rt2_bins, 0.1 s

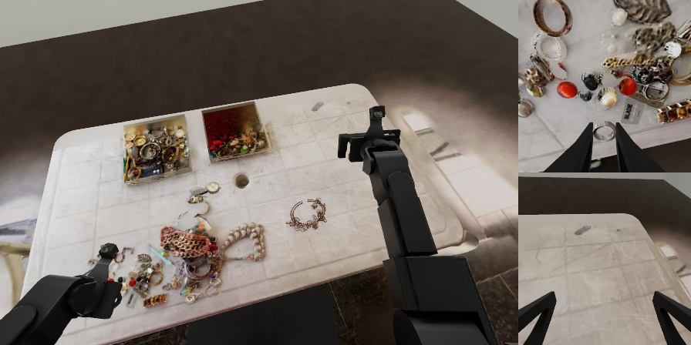R 616 -271 150, 86 -9 -50, -2 -99 15, 99. L 233 359 31, -3 0 -100, -12 -99 1, 22. Base. Camera 217 27 650, 50 -2 -87, -2 -100 1

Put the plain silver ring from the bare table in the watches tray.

0 128 128 128 128 128 128 2 129 129 134 129 126 127 213 128 128 128
